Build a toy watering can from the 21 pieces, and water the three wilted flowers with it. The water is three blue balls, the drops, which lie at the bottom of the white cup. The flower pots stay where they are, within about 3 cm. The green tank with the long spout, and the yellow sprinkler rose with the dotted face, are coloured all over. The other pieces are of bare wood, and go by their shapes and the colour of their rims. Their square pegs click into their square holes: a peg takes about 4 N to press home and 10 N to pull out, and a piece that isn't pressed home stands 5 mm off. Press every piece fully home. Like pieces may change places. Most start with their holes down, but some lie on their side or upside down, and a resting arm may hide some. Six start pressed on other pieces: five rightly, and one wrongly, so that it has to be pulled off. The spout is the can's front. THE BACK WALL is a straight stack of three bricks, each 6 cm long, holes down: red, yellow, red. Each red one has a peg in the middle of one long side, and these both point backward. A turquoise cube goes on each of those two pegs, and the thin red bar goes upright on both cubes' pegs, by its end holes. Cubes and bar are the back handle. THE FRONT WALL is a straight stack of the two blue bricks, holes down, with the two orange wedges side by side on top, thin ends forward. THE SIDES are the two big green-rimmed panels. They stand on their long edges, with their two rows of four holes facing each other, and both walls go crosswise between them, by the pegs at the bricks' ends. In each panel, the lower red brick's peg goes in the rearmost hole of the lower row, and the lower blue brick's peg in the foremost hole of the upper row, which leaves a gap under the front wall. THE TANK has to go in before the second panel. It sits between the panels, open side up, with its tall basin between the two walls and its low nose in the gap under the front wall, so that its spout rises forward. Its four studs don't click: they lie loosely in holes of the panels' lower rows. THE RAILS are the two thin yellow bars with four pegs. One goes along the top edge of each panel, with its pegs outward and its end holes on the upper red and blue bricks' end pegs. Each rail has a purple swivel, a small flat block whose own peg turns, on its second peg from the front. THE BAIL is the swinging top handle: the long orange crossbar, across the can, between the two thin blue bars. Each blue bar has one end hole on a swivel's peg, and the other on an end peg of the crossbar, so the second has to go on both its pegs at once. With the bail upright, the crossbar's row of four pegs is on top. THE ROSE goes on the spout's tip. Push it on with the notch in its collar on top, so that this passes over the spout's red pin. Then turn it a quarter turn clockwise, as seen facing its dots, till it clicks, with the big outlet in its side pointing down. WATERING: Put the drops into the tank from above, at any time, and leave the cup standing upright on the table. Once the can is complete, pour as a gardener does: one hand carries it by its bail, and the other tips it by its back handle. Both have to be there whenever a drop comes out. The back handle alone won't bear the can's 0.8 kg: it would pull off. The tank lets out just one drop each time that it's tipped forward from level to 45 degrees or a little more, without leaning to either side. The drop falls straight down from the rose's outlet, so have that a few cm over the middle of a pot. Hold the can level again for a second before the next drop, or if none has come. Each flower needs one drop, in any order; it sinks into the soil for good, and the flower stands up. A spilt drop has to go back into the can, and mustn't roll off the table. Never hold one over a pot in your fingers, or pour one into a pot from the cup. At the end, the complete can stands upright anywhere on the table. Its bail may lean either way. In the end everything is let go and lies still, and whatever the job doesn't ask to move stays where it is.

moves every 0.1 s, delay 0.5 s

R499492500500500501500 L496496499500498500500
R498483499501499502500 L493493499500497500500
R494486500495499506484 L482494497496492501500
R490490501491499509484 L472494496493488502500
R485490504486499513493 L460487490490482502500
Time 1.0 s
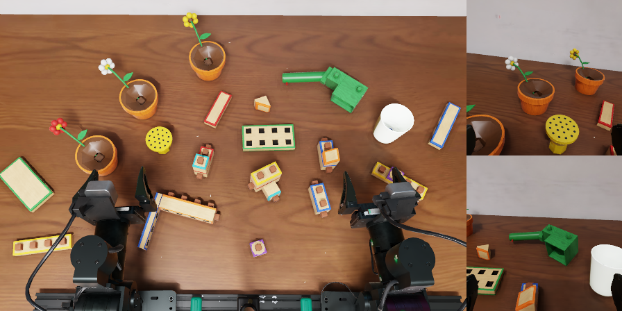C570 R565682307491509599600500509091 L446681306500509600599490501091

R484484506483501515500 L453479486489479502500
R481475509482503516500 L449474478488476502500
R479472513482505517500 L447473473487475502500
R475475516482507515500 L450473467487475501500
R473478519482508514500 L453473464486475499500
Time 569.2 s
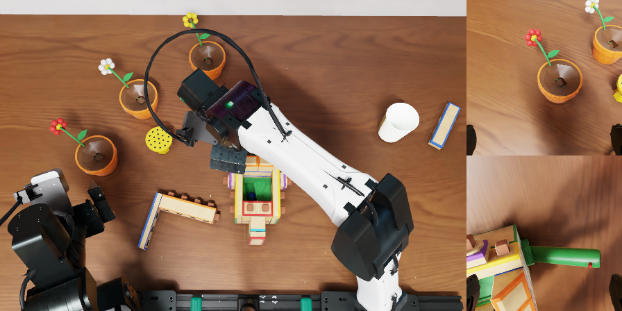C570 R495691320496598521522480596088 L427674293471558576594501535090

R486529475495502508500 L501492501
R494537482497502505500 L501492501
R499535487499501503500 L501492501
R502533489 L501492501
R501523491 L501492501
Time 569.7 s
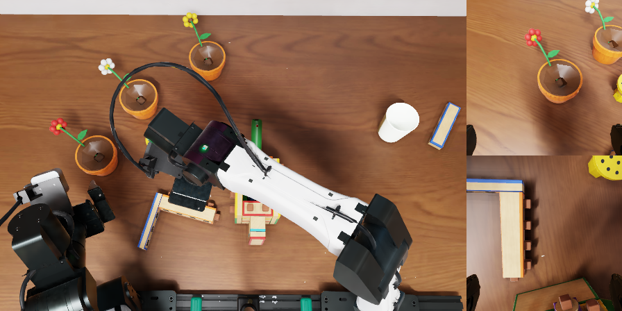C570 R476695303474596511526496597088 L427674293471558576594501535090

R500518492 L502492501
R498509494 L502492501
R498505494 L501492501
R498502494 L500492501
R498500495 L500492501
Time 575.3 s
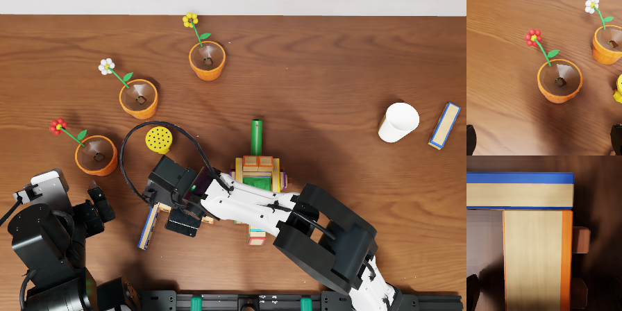C570 R470728298471595507525501597088 L427674293471558576594501535090

R497499503 L501492501
R497499503 L501492501
R497499503 L500492501
R497499503 L500492501
R498499502 L501492501
L501492501
L500492501
L500492501
L501492501
L501492501
L500492501
L500492501
L501492501
R500500500500500499460 L501492501
R500500500500500499460 L501492501
R500501500499500499460 L501492501
R501501499499500499460 L501492501
R502501499499500500460 L500492501
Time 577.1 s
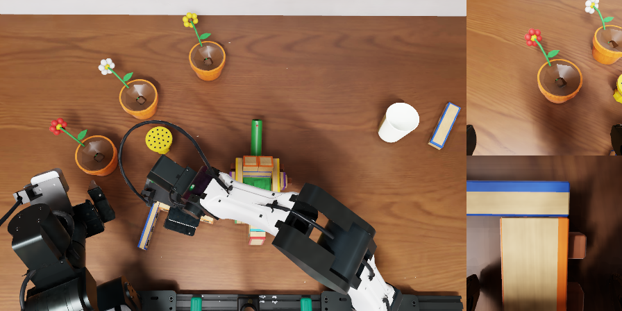C570 R469728298470595508526500597088 L427674293471558576594501535090

R502501499500500500460 L500492501
R502502499500500500460 L500492501
R502502499 L501492501
R502502498 L501492501
R503502498 L501492501
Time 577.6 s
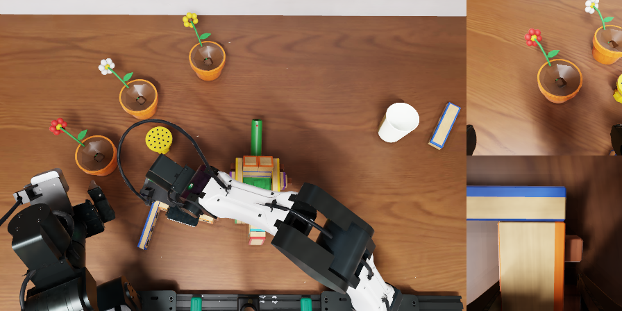C570 R469727299471595508526500597043 L427674293471558576594501535090

R503502498 L501492501
R503502498 L501492501
R503502498 L500492501
R503502498 L500492501
R503502498 L500492501
R503502498 L501492501
R503502498 L501492501
R503502498 L501492501
R503502498 L501492501
R503502498 L500492501
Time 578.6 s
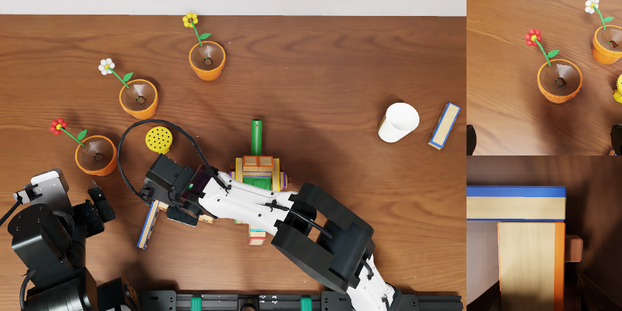C570 R468727299470595509526499597043 L427674293471558576594501535090

R503502498 L500492501
R503502498 L501492501
R503502498 L501492501
R503502498 L500492501
R503502498 L500492501
R503502498 L501492501
R503502498 L501492501
R503502498 L500492501
R503502498 L500492501
R503502498 L501492501
R503502498 L501492501
R503502498 L501492501
R502496498 L501492501
R501490499500500500490 L500492501
R501481501501499501490 L500492501
R500473502503498501490 L500492501
R499457507507496503490 L503492502501501499500
R496442513511495506490 L505493503501502496500
R494424521517493509490 L511494505499502490465
R494411526522492510490 L518495508497503484465
R498405529526491510490 L525496511494502476484
R503404529528491509490 L532496513492501469500
R510407528528492507490 L538495514489499464500
R515408527529493506490 L541494514487497461500
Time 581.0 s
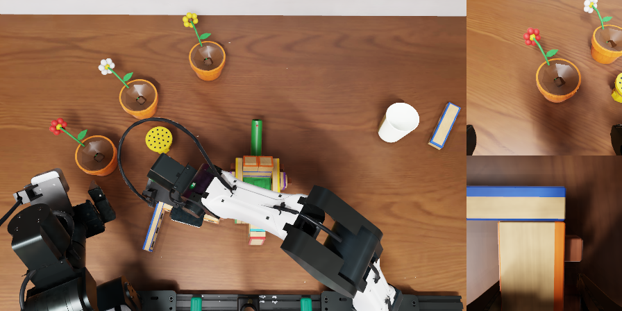C570 R472720299473596511522496597043 L428674293474559576594499534072

R521413525529494504490 L543492513485494460500
R526416523529495503490 L544490512482492459500
R531422521530497502490 L544488512479489460500
R535428520531498501490 L544487512477488461500
R542443518533499499490 L544486511475486463500
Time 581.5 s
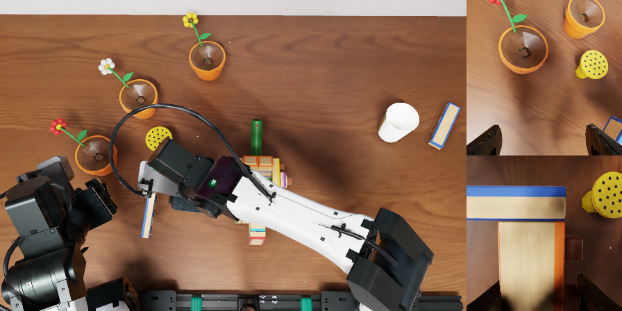C570 R473694306463588530513472595043 L437675295496576565589473536056

R548457516534501497490 L544485511473485465500
R555471513534504494490 L543483511470484467500
R558479511534506492490 L542482512468484469500
R559484508531508491490 L541482513465483471500
R559488506528509490490 L540483514463482473500
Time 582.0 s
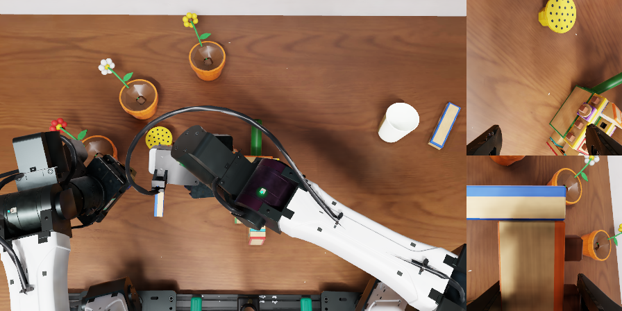C570 R481667313456570556509441580043 L452674299531586540564450559056

R550490504523510491490 L540483515461482476500
R542491502519509492490 L539483516460482478500
R530491502513507494490 L537486516462483481500
R523490502509506496490 L535488516465484484500
R515488504506505499490 L531491512472487487500
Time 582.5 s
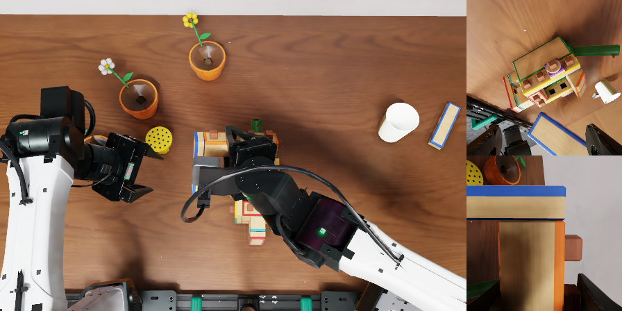C570 R501659316459539583509412546043 L467670304562578507528469591056

R511487504505504500490 L528494509477490490500
R509487503504503501490 L523496506484493493500
R508488503503503501490 L518497505490495495500
R508488503503503502490 L513498505495497496500
R508487503503503502490 L510499503496498497500
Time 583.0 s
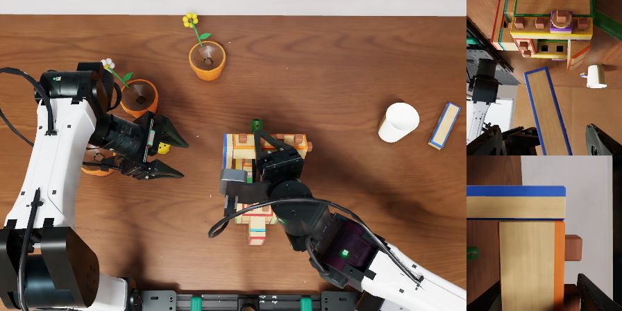C570 R510659315466529589504406533043 L478668309576563487509509599056

R508487503503503502490 L507500502497499498500
R508487503503503502490 L506500501497499498500
R508487503503503502490 L505500501
R508487503503503502490 L505500501
R506489502502502502490 L505500501
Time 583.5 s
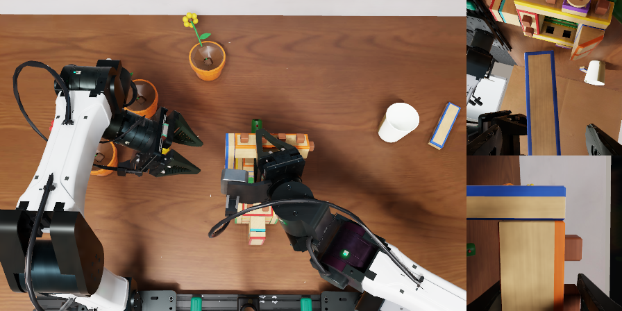C570 R510659316467529590503405532043 L484668310581556483503524597056

R503492501 L505500501
R501494501 L505500501
R500495501 L504501501
R500495501 L503501501
R499495500 L502502501
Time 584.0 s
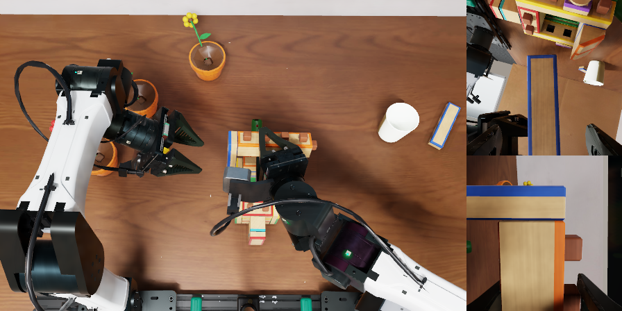C570 R512657316469527591505405530043 L485668310581556483502526597056

R499495500 L501502501
R499495500 L501502501
R499495500 L500502501
R499495500 L500502500
R499495500 L500502501
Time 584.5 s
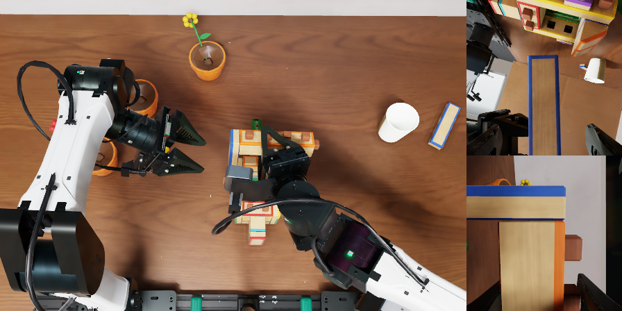C570 R513657316469527591505405530043 L486668310582555483502526597056

R499495500 L501502501
R499495500
R499494500
R499495500
R499497500
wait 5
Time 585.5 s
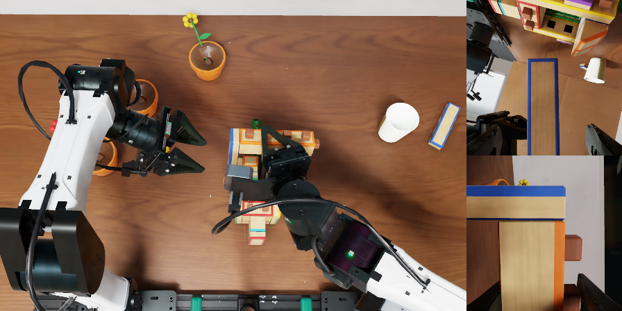C570 R513656316469526591506405529043 L486668310582554483502527596056

hold
L501502499
L503503498
L507506496
L510509492499499499500
L514510490
L515507488
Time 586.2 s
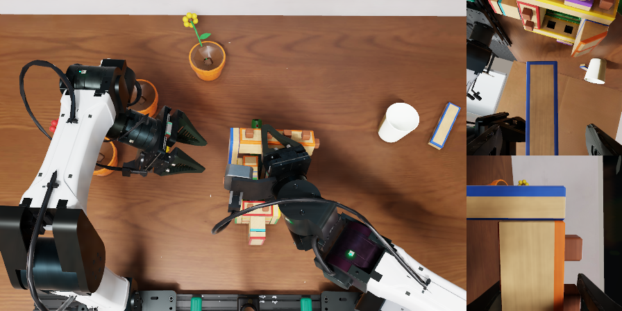C570 R512656316469526591506405529043 L486668311582554483503527596056

L516503489
L516502490
L514502491498497500500
L511501490498497500500
L507499491498497500500
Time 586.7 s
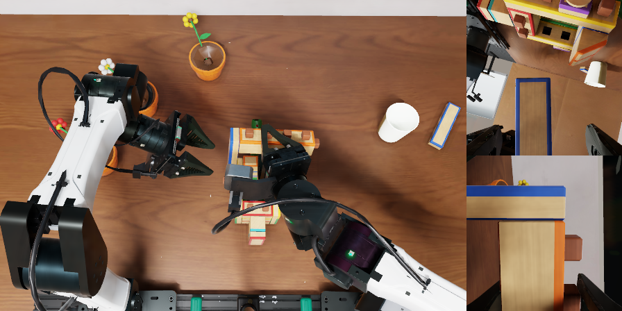C570 R512656316469526591506405529043 L491674310582554483504525597056

L505497493
L503496494
L502495495
L500495495
L499494495
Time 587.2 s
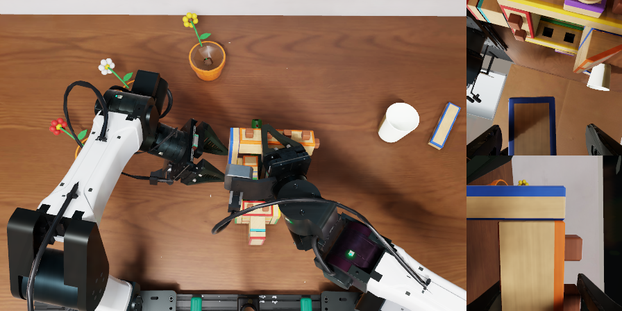C570 R512656316469526591506405529043 L497678309583554483503526597056

L499494495
L499494496
L499494496
L499494496
L499494496
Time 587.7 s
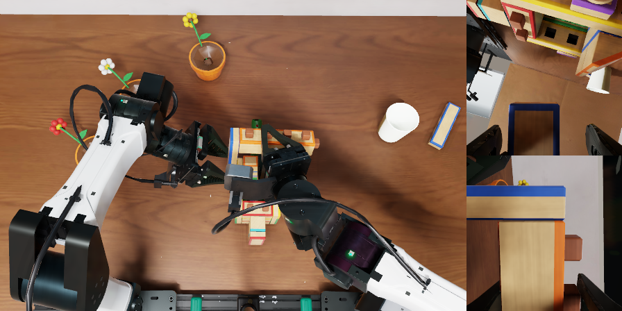C570 R512656316469526591506405529043 L499678308583554483501528596056

L499494496
L499494496
L499495497
L499497498
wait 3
L500500499500500500460
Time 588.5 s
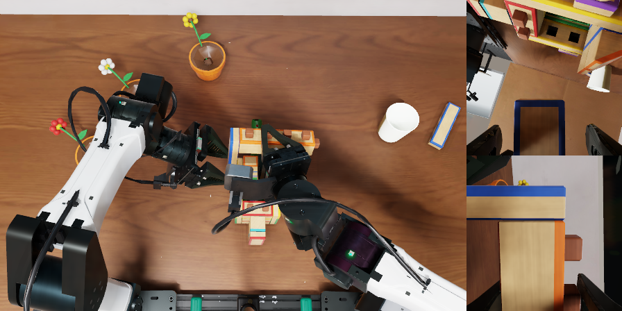C570 R512656316469526591506405529043 L498677308583554484501527596056

L500500499500500500460
L500500500500500500465
L499500500501501500470
L499500500501501500470
L500500501501501500470
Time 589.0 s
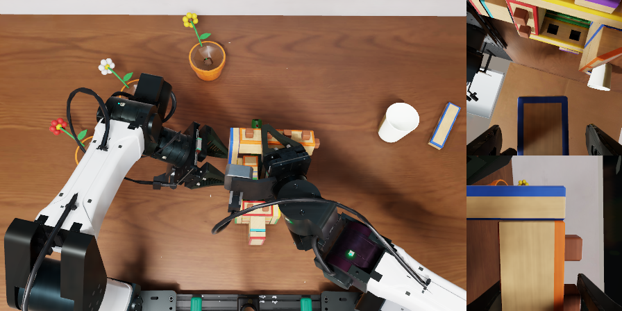C570 R512656316469526591506405529043 L498677307583554484501526596035

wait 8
R500500500500500500516
R500500500500500500516
R500500500500500500514
hold
R500502500
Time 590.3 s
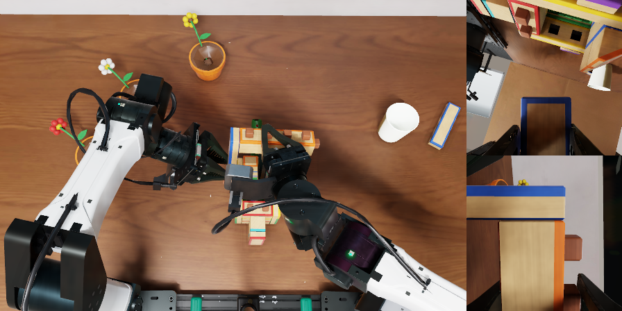C570 R513656316469526591506405529043 L498677307583553484501527596031

hold
R501504498 L497501503
R501506496499499498500 L494503503501499500490
R503510493 L486509505504499499490
R505513489498500497500 L478515508507499499490
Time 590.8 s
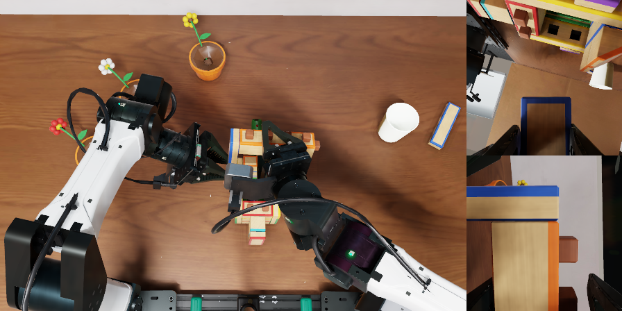C570 R512655317469526591507405529058 L498677307583553484503525597031

R506508485498500498500 L466525508509500498490
R506504483498501499500 L459534504511501497490
R506501484495501502500 L456536499513502497490
R508495487493502505500 L456537496515502497490
R505497495486504510500 L465529493514503497490
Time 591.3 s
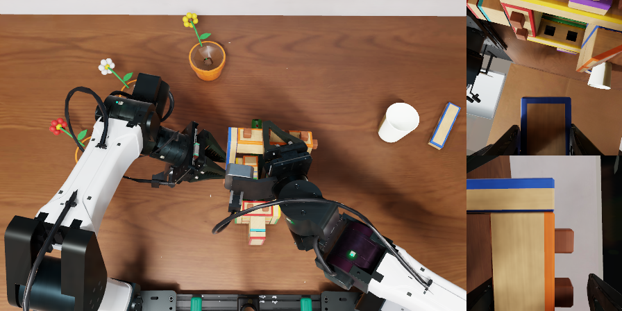C570 R513654316468525591507405529058 L495677310584553487502521598031

R502498502480506514500 L473523491513503497490
R502502508472510520500 L484516490509503498490
R503505512467513524500 L490511490506503498490
R504505511464517529500 L496508491502502499490
R504504508462519532500 L498508491
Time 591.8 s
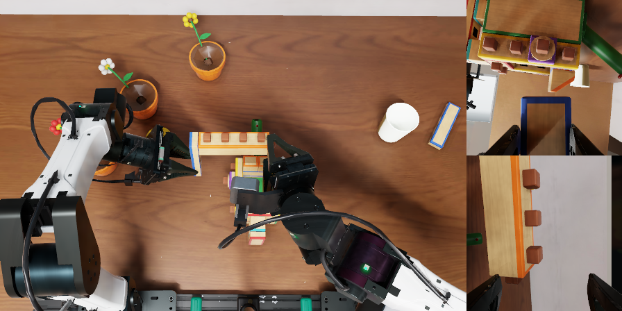C570 R515655310469534589507408538058 L478688313586552497499506600031

R504504503462522532532 L499507491
R504504500462524532532 L499507491
R504505496461526531515 L499507492497499499490
R504505495461528531500 L499507492497499499490
R502510494461530530500 L499506492497499499490
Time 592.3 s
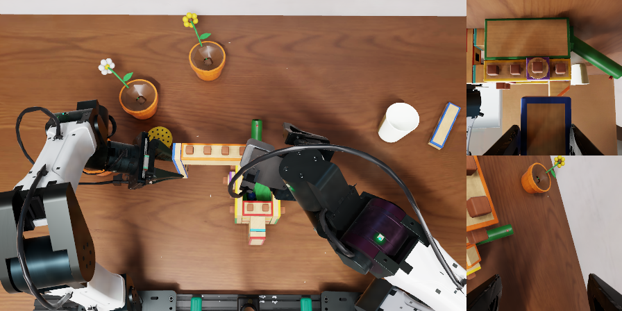C570 R521656314476562574538435566058 L473691312586551500503495600031

R501515494461532529500 L499506492497499499490
R500526496461533528500 L499506492496499499490
R499533498460534527500 L499506492496499499490
R499541497460535526500 L499506492496499499490
R500548495458536525500 L499506492496499499490
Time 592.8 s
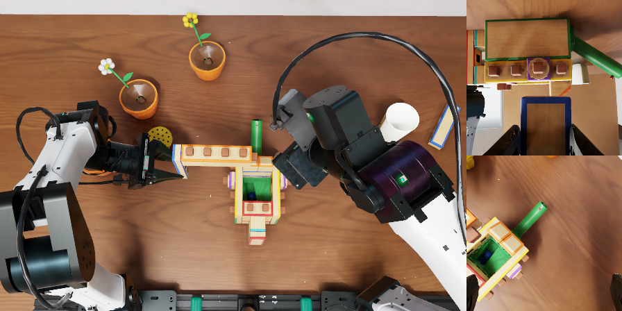C570 R528658313474584548578489561090 L473691312586551500503495600031

R502552492457537524500 L499506492496499499490
R502551492457537524500 L499506492496499499490
R503547489457537524500 L500505494497499499490
R503543488457537524500 L500504494
R503538487457537524500 L500504494
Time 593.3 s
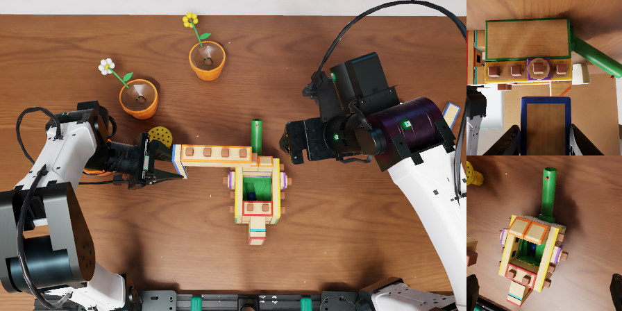C570 R531668313464590524593532519090 L473691312586551500503495600031

R503535486457537524500 L500504494
R503530485456537524500 L500504495
R503527485456536524500 L500504495
R501523486459534524500 L500503495
R499519487462532523500 L500503495
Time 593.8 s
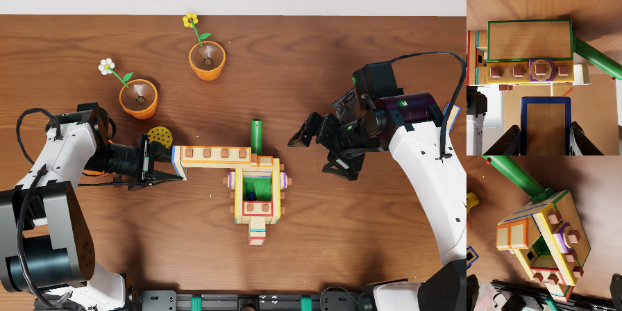C570 R534687311444583501569548446090 L473691311586551499503496600031

R496515488467526521500 L500503495
R494512489471522518500 L500503495
R492509490478515514500 L500503495
R491507490483510511500 L500502497
R492506490488506508500
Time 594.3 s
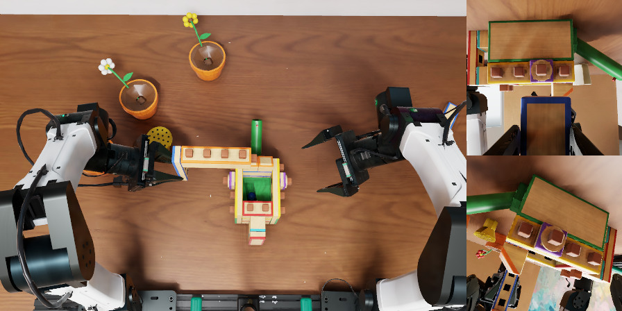C570 R537696308423564498522523405090 L473692311586551499503496600031

R493507490491503506500
R494506490493502505500
R496506490494501505500
R496506490495501504500
R496506490495500504500
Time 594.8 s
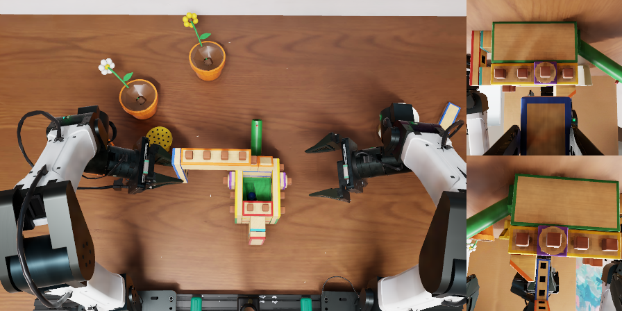C570 R535698308416553501501504400090 L473692310586550499503498600031

R496506489495500504500
R497505490495500504500
R496505490496500503500
R496505490496499503500
R497505489495499503500
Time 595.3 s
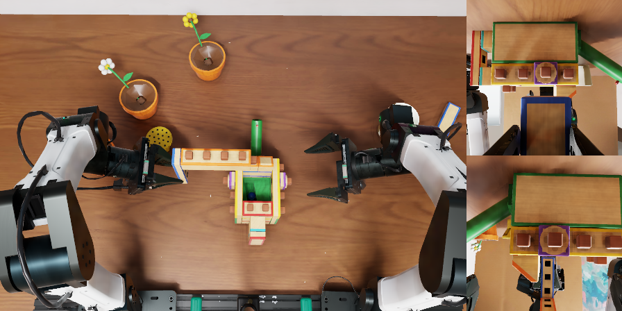C570 R535698308415552502499502400090 L473693310586550499503498600031

R497505490496499503500
R497505491497499503500
R497505491497500503500
R497505491497500503500
R497505490496499503500
R497505490496499503500
R497505491497499503500
R497505491497499503500
R497505491497499503500
R497505491497499503500
R497505491497499503500
R497505491497499503500
R497505492497500503500
R498503495498500502500
R499501498
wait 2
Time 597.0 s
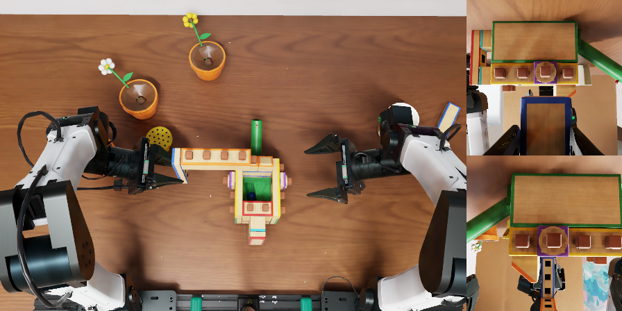C570 R535699307414552501498500400090 L473692310587550499502498600031

R498502499
R496503499
R492505498500499501500
R487507498
R483509497
R481510497497500501500
R481509496496501501500
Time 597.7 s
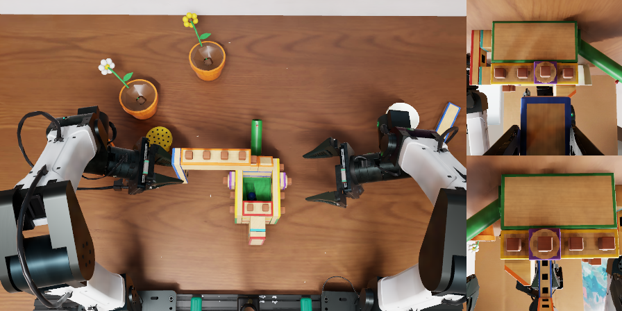C570 R534700306414550501498499400090 L473692310587550499502498600031

R481508496495501501500
R484506496495502500500
R486504496495502500500
R490503496495502500500
R492502498496501500500
